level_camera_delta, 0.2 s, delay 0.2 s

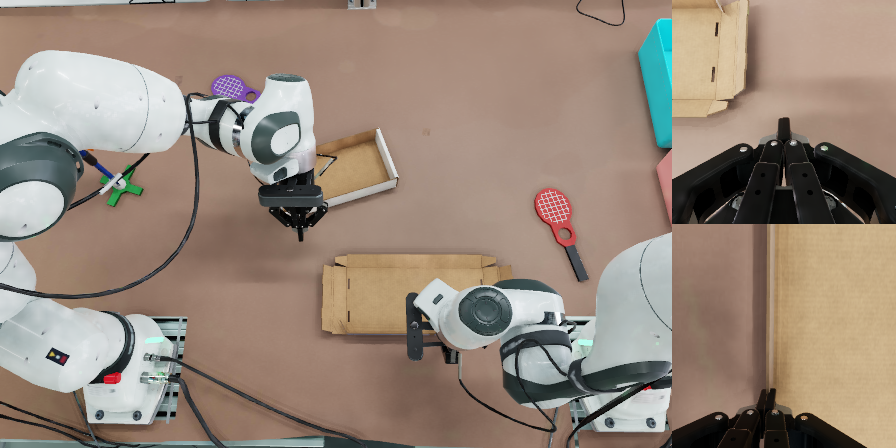R 187 997 91, 0 100 0, 1 0 100, 4. L -120 950 304, -1 82 -58, -100 0 2, 0. Camera 1036, -4 94 33, 100 4 0

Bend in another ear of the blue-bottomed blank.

R500500500500500500496 L527518504500499500501
